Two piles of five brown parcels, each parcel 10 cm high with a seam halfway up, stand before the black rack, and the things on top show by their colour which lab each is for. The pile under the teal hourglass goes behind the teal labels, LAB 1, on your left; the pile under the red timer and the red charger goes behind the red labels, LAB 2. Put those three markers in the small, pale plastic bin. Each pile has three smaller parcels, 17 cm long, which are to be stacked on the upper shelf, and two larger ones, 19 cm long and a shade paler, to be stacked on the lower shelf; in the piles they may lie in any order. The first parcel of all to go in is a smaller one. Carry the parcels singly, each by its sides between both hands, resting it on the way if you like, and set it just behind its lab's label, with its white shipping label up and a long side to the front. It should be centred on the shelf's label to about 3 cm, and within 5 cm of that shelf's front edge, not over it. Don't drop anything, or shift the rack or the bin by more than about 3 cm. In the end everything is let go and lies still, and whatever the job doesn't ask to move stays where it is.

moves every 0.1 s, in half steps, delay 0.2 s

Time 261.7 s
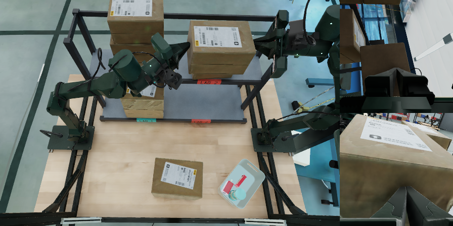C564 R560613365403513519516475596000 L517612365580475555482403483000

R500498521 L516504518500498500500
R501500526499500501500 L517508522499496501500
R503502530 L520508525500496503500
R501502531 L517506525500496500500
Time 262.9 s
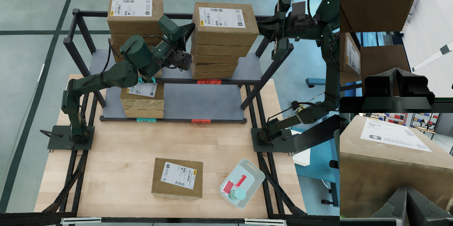C564 R564611380403509520518476595000 L521609380572472564480404481000

R505504520 L518516527500494503500
R503504521 L520516525500496503500
R503504521500498500500 L521518524500496503500
R503502516 L519516515
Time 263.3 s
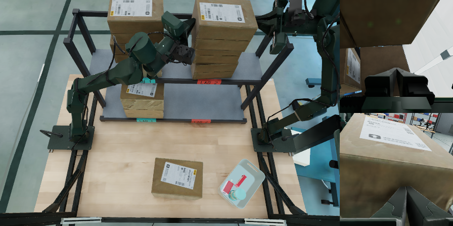C564 R565613388403510520518477596000 L521610386567472569481404479000

R502504517 L519518515500496503500
R500508521 L519520521500494503500
R503506521 L518520524500494503500
R502506523 L520518525500496503500
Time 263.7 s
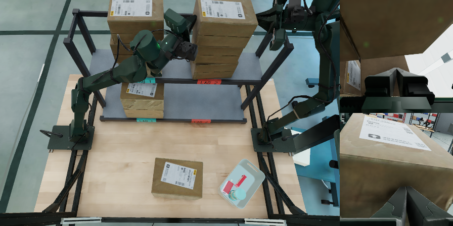C564 R566614391403510521518477596000 L523611390564471571481404479000

R502506523 L520520525500494503500
R502506523500498503500 L520520525500494503500
R499504511 L518518514
R497510503 L514520501
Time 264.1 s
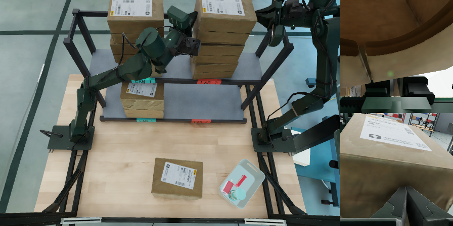C564 R567616397403509521519477595000 L524612397559471576482404478000

R496516496 L516528494
R496518498 L514530495
R496516496 L516532497
R503508495 L504516496
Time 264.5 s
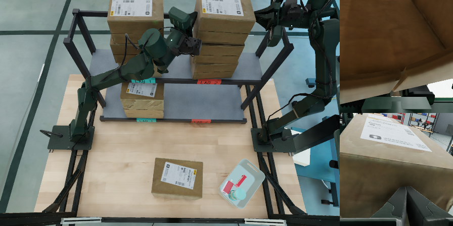C564 R567618398403509521519477595000 L524615398558472576482404478000

R510500496500500500500 L495506497501502501500
R510498499 L493502495
R514490498 L488496489
R519484497 L481488488
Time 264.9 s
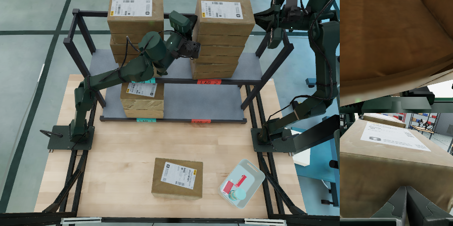C564 R569619397403508521518477596000 L524618398560472575483404478000

R516488497 L485490489
R507482481508510500500 L487484477497504497500
R502472463515520502500 L486476464496508496500
R504462453520526504500 L484466452496510496500
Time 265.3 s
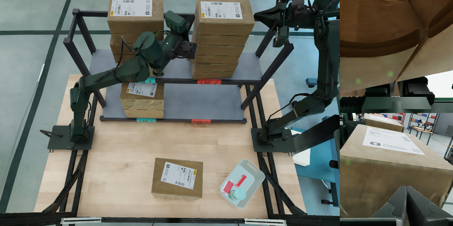C564 R572616396403508522519476595000 L521615395561472574483404478000

R505464455520526504500 L481464455496510496500
R505466455520526501500 L483466457496510496500
R507466456520528501500 L485470457495510494500
R510466457520528501500 L483466457495510494500
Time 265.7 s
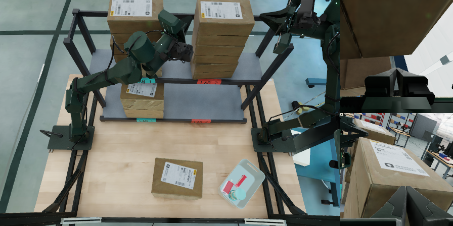C564 R572608386408502540537463585000 L518608386565472571478404482000

R508466458518528500500 L484468455496510496500
R508468461517528498500 L484468458496510496500
R509468462517526498500 L485470459496510496500
R507482478510516499500 L491482475497506497500
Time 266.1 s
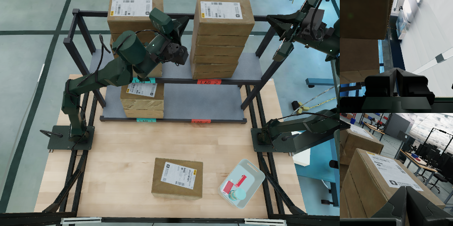C564 R572602378416497555549453573000 L515602378568472568474404486000

R503494495503506500500 L496494493
hold
hold
hold
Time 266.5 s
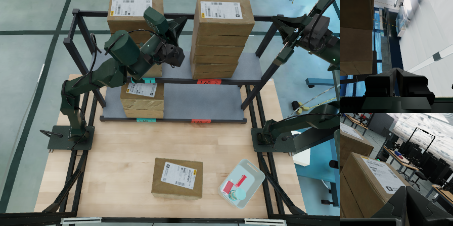C564 R573599374422494562555447564000 L513599374570471566472405488000

hold
L503504495499502501500
L514520480494506502500
L529544461490510504500
L542568439484514506500
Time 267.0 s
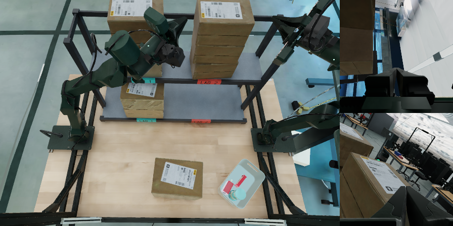C564 R573599374422494562555447565000 L514601372571473565472404490000

L546588416478518509500
L544606396475520511500
L538624380475522514500
L526638367475522517500
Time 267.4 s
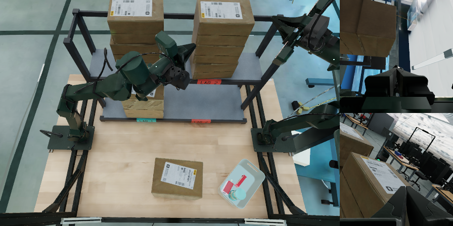C564 R573599374422494562555447565000 L523618356580486559478403506000

L510648357475520517500
L489656352476520518500
L467660352480520520500
L446656361482518519500
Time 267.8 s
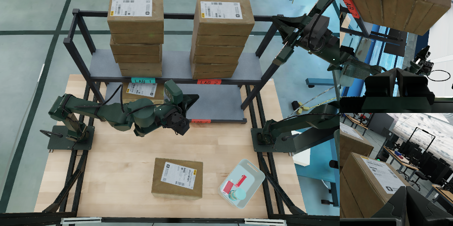C564 R573599374422494562555447565000 L525647327588505547492404525000

L429652373486516518500
L417646386489514515500
L406636407494512514500
L402624426495512512500
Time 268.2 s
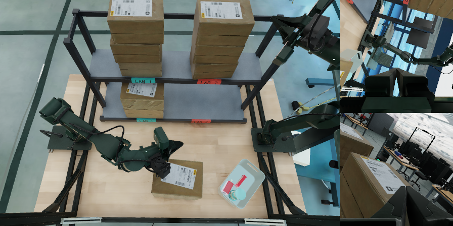C564 R573599374422494562555447565000 L511678301591521535508406534000

L405610445498510510500
L412594461498510507500
L422578476498508504500
L436558485500506503500
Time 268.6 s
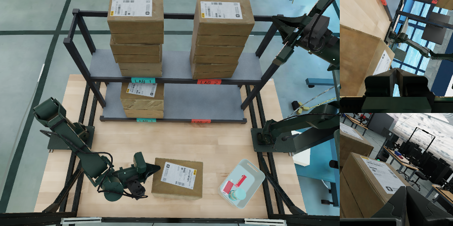C564 R573599374422494562555447565000 L492701288592528527517408535000

L452542492501504501500
L473524497
L489510499
hold
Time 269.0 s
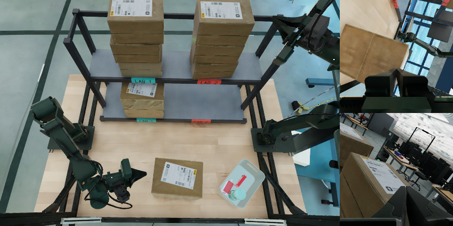C564 R573599374422494562555447565000 L482710286593529524520408534000

hold
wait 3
R494504500
R479514500495498497500
R455532500489494494500
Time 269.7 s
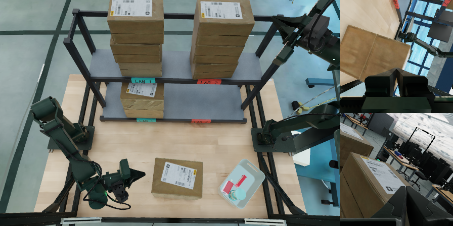C564 R573599374421494562555447565000 L481710286593529524519408535000

R434548498485490489500
R411566491482488486500
R396582477480486483500
R388598458480486480500
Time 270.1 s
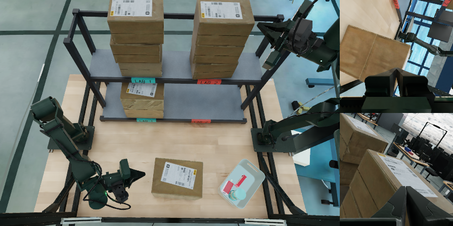C564 R561608372418505557547450573000 L481710286593529524519408535000

R384612440482486476500
R386628417483484472500
R394638393488484471500
R409646374492484470500
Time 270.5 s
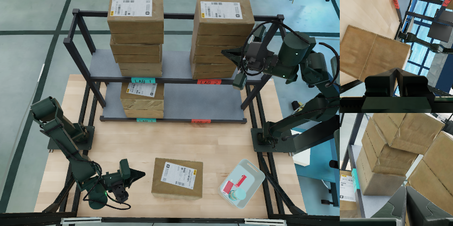C564 R538630360415525546531454583000 L481710286593529524519408535000

R430650359497484470500
R455652347504482472500
R479650344509482474500
R503644347514482477500
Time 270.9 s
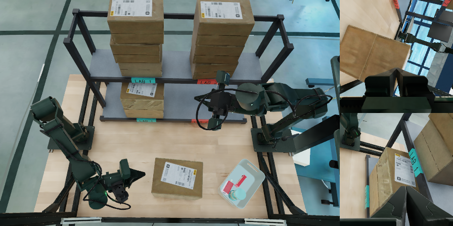C564 R524660332417543535511451586000 L481710286593529524519408535000

R525636357518484481500
R543628368519482486500
R555616387520482490500
R561600403520484493500
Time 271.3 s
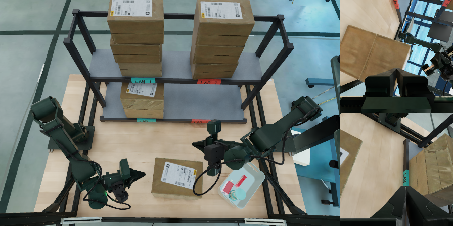C564 R527684305419550531495442581000 L481710286593529524519408535000

R561586421520486495500
R557572438517486498500
R549556456514488501500
R537540470510490502500
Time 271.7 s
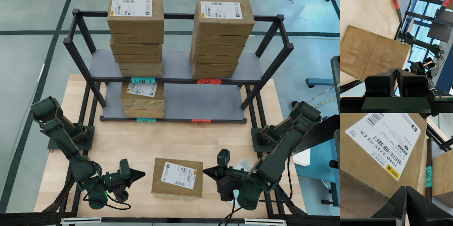C564 R539703287418549528484432572000 L481710286593529524519408535000

R521522484507494502500
R509510495
hold
hold
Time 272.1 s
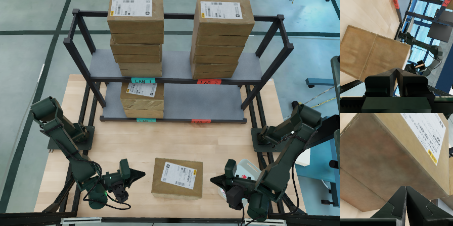C564 R545710281415547526480428566000 L481710286593529524519408535000

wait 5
R492508500 L509508498
R483514499 L517516495
R480518499 L520522493
R482516495 L520522493
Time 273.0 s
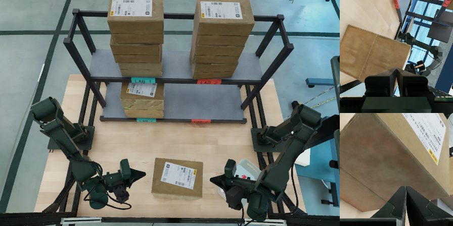C564 R544711281415546526481427566000 L483711286593529525519408535000

R483514496 L519518494
R483510499 L520512498
R481508503 L523508498
R481504503 L523504498
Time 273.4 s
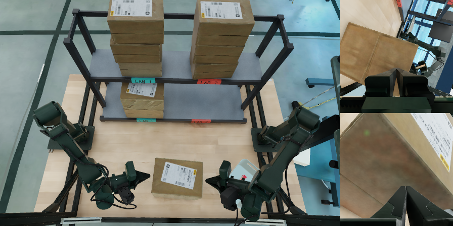C564 R540714281415546526481427566000 L487715285593529525519408535000

R481500503499502501500 L519502497497502500500
R489486499 L511486498
R494476500 L504476499
R512454535498506504500 L518452532499492499500
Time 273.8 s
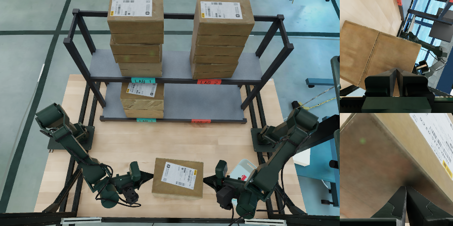C564 R538714281416547526480427566000 L490716285593529524520408535000

R526438571500510508500 L533438567500484497500
R535432587501512510500 L539432583500480497500
R533432588501512510500 L539432583497482497500
R533434588499512511500 L538430581497482497500
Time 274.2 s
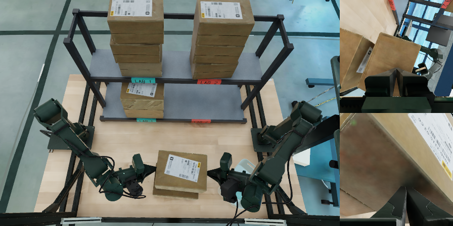C564 R542704291415544530485427566000 L495705296590528532517408535000

R535434587499512511500 L539432580499482496500
R520460552500510506500 L524458545500490497500
R505484517 L511484512
R496498501 L503498495
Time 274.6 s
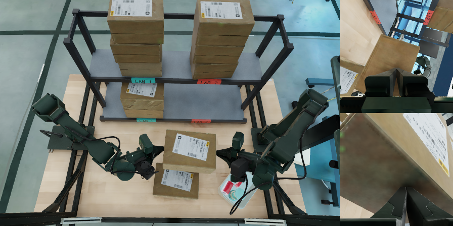C564 R549692307415539536494425566000 L501694311586527544510407537000

R497496503 L504496496
R497496503 L504498499
R497496500 L504496499
R499496501 L504498496
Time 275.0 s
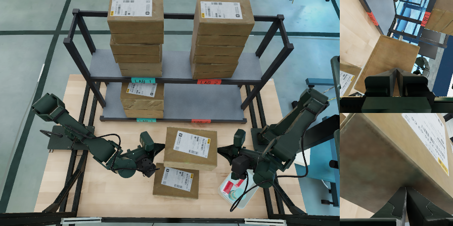C564 R549692306415539536494426567000 L501694311586527543511408537000

R497496500 L504496496
R501502510 L508502506
R506508522 L512508516497500500500
R508510527500504503500 L513510521
R507508526 L512508519499498499500
R508510527 L513510521
R508510527 L513510521499498499500
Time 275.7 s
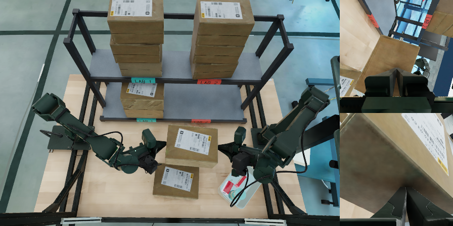C564 R551694311416539537495426567000 L502696315585527544510408537000

R509510525499502501500 L512510519
R506506516 L509506513497498500500
R506506516499504501500 L510506515
R506508522 L512508516
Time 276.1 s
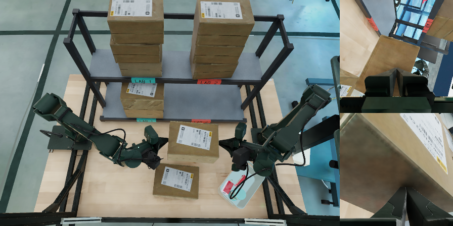C564 R552697316416539538496426567000 L504698319585528546510408538000

R508510527 L513510521499498499500
R510510526 L513510521
R509510525499502501500 L513510521500498500500
R507510523 L513510518
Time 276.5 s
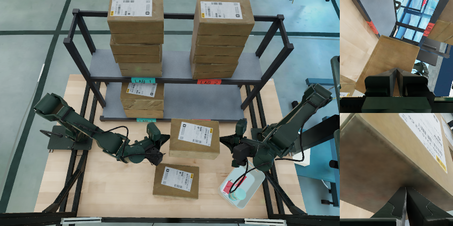C564 R554699321416538539497426567000 L506701324584528547509408538000

R509510525499504501500 L513510521500498500500
R506506516 L509506513
R505506517 L511506512
R506510522500502500500 L510506518499498499500
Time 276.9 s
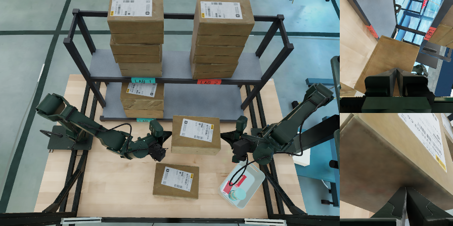C564 R556701325417539541498426567000 L508703328582528549509408538000

R507512523 L513512521
R509512522 L513510521499498499500
R507510523499502501500 L513510521500498500500
R507510523 L513510521
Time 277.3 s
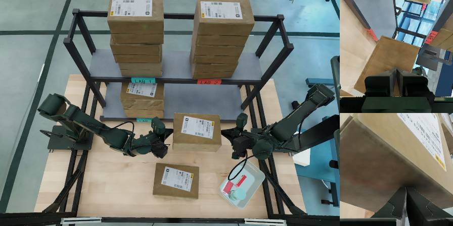C564 R558704330418539542499426567000 L509706332581529550509408538000

R509510525499502501500 L513510521497498500500
R505508517 L512506513
R505508517499502499500 L512504513499498499500
R507508520 L513504518500498500500
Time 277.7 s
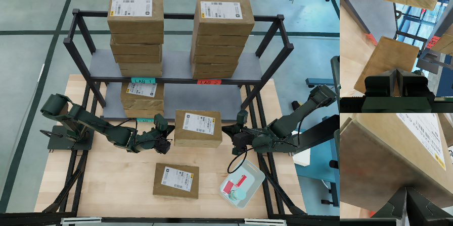C564 R560706335419539544500425567000 L511708337580530552509408538000

R507510523497502500500 L513506521
R507512523 L514508519500498500500
R507510523500502500500 L513508521
R507510520 L514506519499498499500
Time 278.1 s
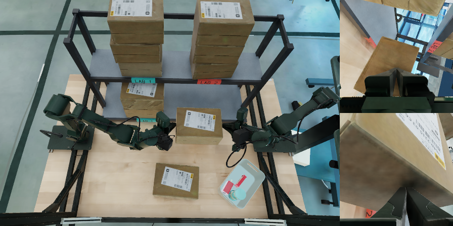C564 R562709340420540545501426567000 L513711341578530554509408538000

R507510520500502500500 L514508519499498499500
R505508514 L512504513
R505506514 L512504513500498500500
R506508519497502500500 L513504518499496501500
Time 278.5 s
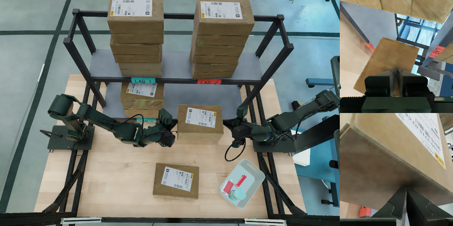C564 R563711344422541547501425566000 L514713346577531556509408539000

R507510523 L514506519
R507508523 L514508519499498499500
R507512523500500497500 L514508519500498500500
R507510523 L516508521499496501500
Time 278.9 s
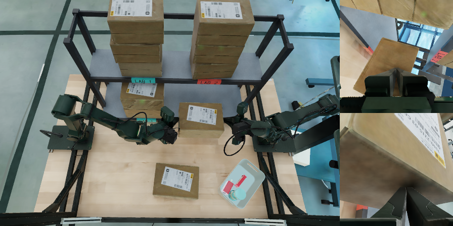C564 R565714349423542548501426567000 L516715350575532558509408539000

R506508522499502501500 L516504521
R504504513 L512500513
R504504513500502500500 L511504512500498500500
R505506520 L513506515
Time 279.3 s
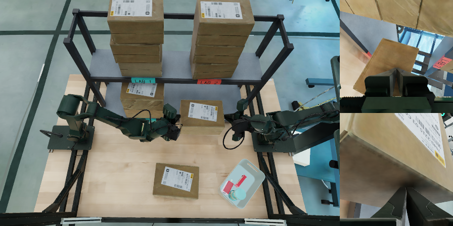C564 R567716354424543549501426567000 L518718354572533560509409540000

R506508524499502499500 L514506519500496500500
R506508524 L514504522500496500500
R506508522500500500500 L514504519500496500500
R506508522500502500500 L514508522500496500500
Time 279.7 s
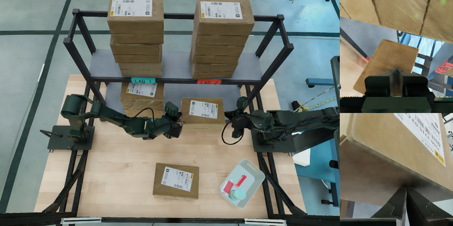C564 R569718358426545551502426567000 L519720358570534563510409539000

R506508522 L513508521499496499500
R503504516 L510504515
R502502517500500500500 L510504515499496501500
R503504521 L512506519499496501500
